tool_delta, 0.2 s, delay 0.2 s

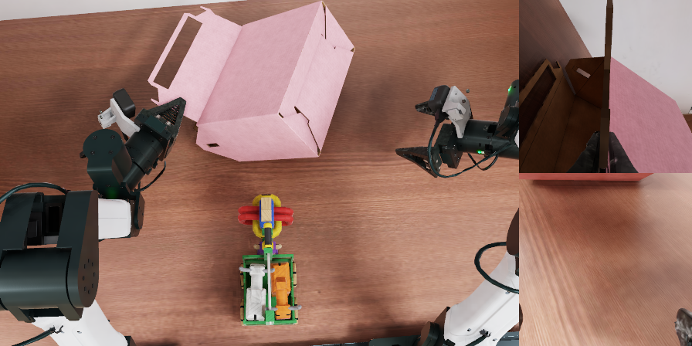R 268 815 365, -77 52 36, 45 5 89, 97. L -156 777 399, 48 16 86, 30 -96 1, 2. Camera 909, -1 94 33, 100 1 0

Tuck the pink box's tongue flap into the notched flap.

R508502490497504499500 L529533442503508546498
